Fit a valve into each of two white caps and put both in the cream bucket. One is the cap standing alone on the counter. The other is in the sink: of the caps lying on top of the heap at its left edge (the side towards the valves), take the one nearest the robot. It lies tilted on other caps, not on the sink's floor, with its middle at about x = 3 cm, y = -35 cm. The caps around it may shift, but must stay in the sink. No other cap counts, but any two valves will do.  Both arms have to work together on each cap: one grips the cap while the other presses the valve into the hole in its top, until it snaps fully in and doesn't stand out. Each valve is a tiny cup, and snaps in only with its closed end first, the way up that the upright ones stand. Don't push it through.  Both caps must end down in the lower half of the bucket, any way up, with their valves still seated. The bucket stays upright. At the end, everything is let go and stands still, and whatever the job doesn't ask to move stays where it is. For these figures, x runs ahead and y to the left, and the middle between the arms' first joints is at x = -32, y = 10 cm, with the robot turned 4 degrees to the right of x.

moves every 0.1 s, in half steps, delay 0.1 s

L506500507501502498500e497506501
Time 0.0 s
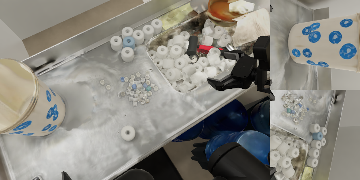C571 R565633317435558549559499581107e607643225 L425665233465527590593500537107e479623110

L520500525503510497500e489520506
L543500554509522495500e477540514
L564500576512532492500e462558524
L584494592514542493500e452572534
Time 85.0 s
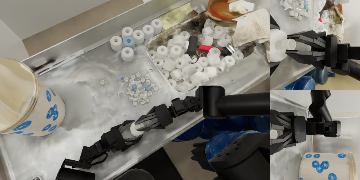C571 R503669271408513464463500593018e615611274 L505682271582534547550500413055e440661162

R501508498
R501506498
R499506497
R500506496
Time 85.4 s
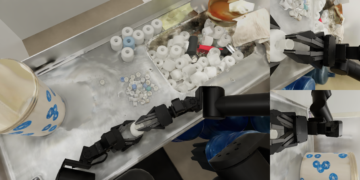C571 R503670271408513464463500593018e614612274 L505682271582534547550500413055e440661162

R500506496
R501506496
R501506496
R499508497
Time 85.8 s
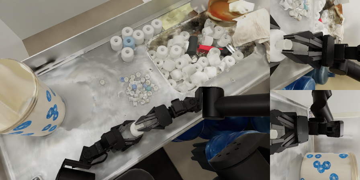C571 R503670271408513464463500593018e614613274 L505682271582534547550500413055e440661162

R499508497
R501506498
R501504498
R501504498
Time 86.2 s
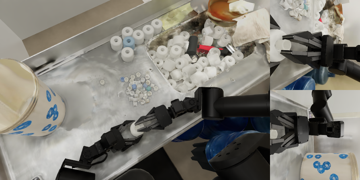C571 R503671270408513463463500593018e614613274 L505682271582534547550499413055e440661162

R501504498
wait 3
R500502500498500499514
R500500500500500500509
R502498501500500500506
R500496500
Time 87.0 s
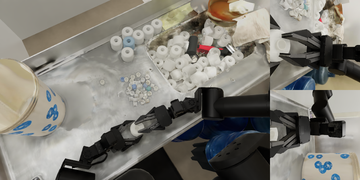C571 R503672270408514463463500593026e614613274 L505682271582534547550499413055e440661162

R502488501
R506482502
R504486501
R502494501
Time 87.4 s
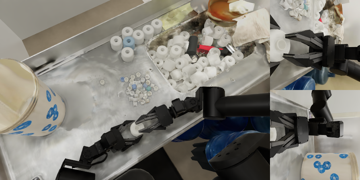C571 R504670271408513463463501593026e615612274 L505682271582534547550499413055e440661162

hold
hold
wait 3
R499500502499500502485
R498504499499500502485
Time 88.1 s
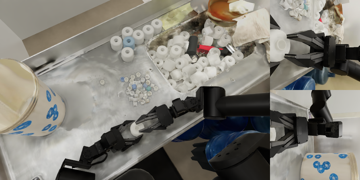C571 R504670271408513463463500593024e615611274 L505682271582534547550499413055e440661162

R498510499500500500490
R500510500
R500512500
R501512498
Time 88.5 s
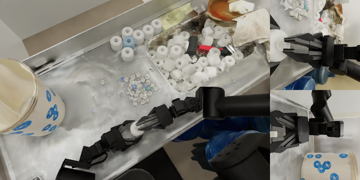C571 R504671271408513463463500593012e614613274 L505682271582534547550499413055e440661162

R499512497
R501514498
R501512498
R501506496
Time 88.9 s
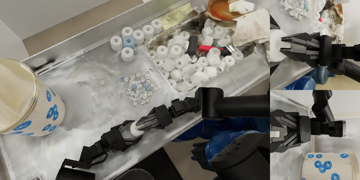C571 R504672271408512463463500593012e614614273 L505682271582534547550499413055e440661162

R501496496
R501484496
R501478498
R500478500
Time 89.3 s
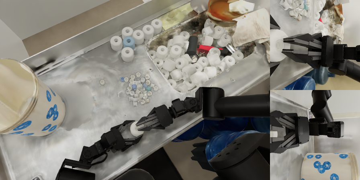C571 R504670270408513463463500593012e614612274 L505682271582534547550499413055e440661162

R499476502
R499476502
R499476502
R499476502
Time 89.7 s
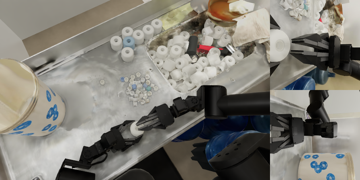C571 R504666270408513463463501593012e615608274 L505682271582534547550499413055e440661162

R499486502
R499496502
hold
hold
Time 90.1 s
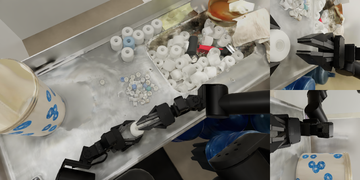C571 R504664270408513463463501593012e616606275 L505682271582534547550499413055e440661162

R513504512502500494500e504486501
R550512542507500483500e509448506
R593516574511502468500e512404507
R621508601516504459500e510374502
R627492603518504460500e501368498
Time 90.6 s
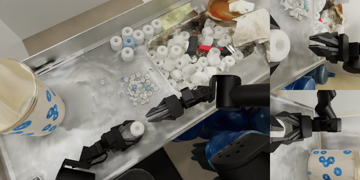C571 R517665281411529465464501593012e617593275 L505682271582534547550499413055e440661162

R610482585514504465500e491386496
R573482553510502476500e491424494
R530492521504500489500e495468496
R507498505
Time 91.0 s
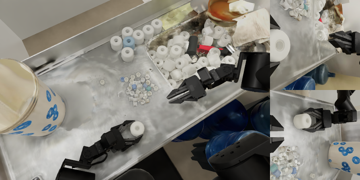C571 R535663295418549470466501594012e617574275 L505682271582534547550499413055e440661162

hold
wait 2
L501476518501500518490
L502450538504500534490
L504430549508502538490
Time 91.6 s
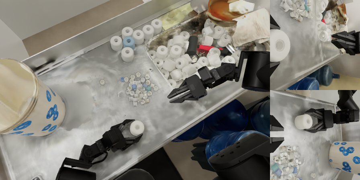C571 R536662296419550470466501594012e616573275 L504680273578542547550503414055e439661166

L508424549511504537490
L508426549511506537490
L507428548513506538490
L504432549516506536490
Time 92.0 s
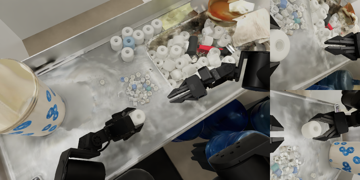C571 R536662296419550470466501594012e616573275 L504668282564560548546520413055e434659187

L505434547517508537490e460436631
L503438546517508537490e463424625
L498440549518510540490
L497444546519510538490
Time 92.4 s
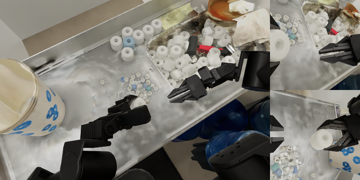C571 R536662296419550470466501594012e616573275 L504657291550570551534539414055e428648211

L494446547520510536490
L493450545520510536490
L490452546520510536490
L491454544520512536490
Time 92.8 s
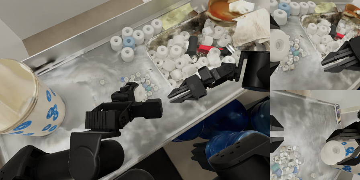C571 R536662296419550470466501594012e616573275 L503648298537574557518554418055e424633226

L488456545520514536490
L487458544520514536490
L485458543519512533490e494440526
L483460543519514533490e493444519
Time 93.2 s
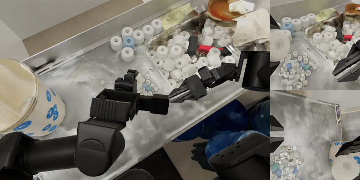C571 R536662296419550470466501594012e616573275 L500639308523573564493567426055e422616235

L481464542519516533490
L476464544519516533490
L473464545517514533490
L469464544517514533490
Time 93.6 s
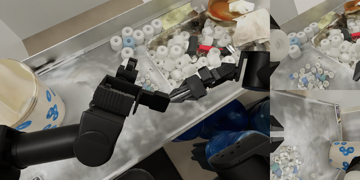C571 R536662296419550470466501594012e616573275 L497633316514569571468571437055e420606238

L467462545517516533490
L462464545514516534490
L461464544514518534490
L458464541513518533490
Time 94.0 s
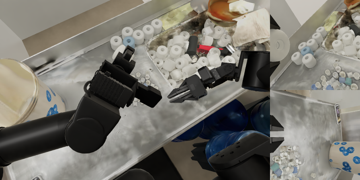C571 R536662296419550470466501594012e616573275 L492626324508564576444566451055e417595238

L453464541511518532490
L451464541509520532490
L446464538507522531490
L440462536505522530490
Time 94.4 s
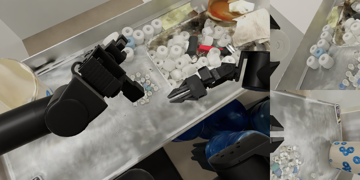C571 R536662296419550470466501594012e616573275 L484620332507560579423554466055e413585235

L436460535505522530490
L432460529504524527490
L429460525502524527490
L450472517501510518490
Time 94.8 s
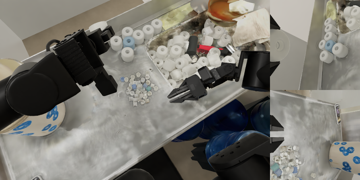C571 R536662296419550470466501594012e616573275 L475614337510560579410539482055e410575232

L452472511500510515490
L444476505496522520490e495472485
L442470509500514517490e496478488
L445470504498510514490
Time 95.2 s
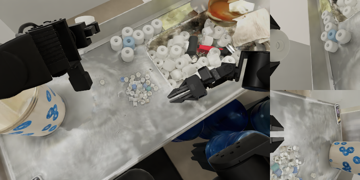C571 R536662296419550470466501594012e616573275 L463609339512563577403524495055e409568228

L444472495493518517490
L436468498496514516490
L434468493494512515490
L434474482491514516490
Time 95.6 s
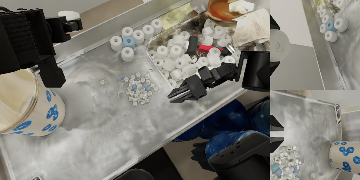C571 R536662296419550470466501594012e616573275 L452604338514568572401514506055e410562226

L429468484491512516490
L432474477488510514490
L433476473488508514490
L437478470488510514490
